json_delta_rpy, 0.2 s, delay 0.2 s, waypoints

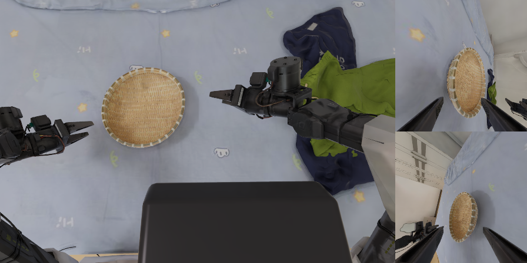R 431 -29 205, 35 78 -51, 9 -57 -81, 66. L 376 352 129, 47 -65 -60, 25 -56 79, 61. Camera 176 36 750, 29 -1 -96, -2 -100 0

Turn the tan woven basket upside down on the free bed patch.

{"right": {"position": {"x": 1.1, "y": 44.1, "z": -49.2}, "rotation": {"roll": 3.0, "pitch": 6.9, "yaw": 3.0}, "grip": 0.69}, "left": {"position": {"x": 30.5, "y": 18.9, "z": -6.5}, "rotation": {"roll": -3.8, "pitch": -2.3, "yaw": -9.0}, "grip": 0.65}}
